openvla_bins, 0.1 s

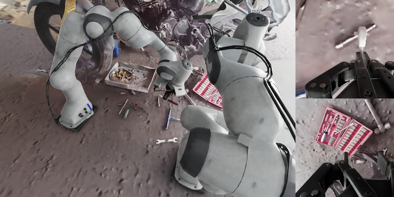R 381 -141 841, 11 31 94, -98 -14 16, 54. L 116 -6 1128, -24 48 84, 48 -69 54, 7. Camera 898, 1 -67 -74

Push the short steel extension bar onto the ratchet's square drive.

119 130 133 126 122 122 159 121 130 122 134 129 134 0
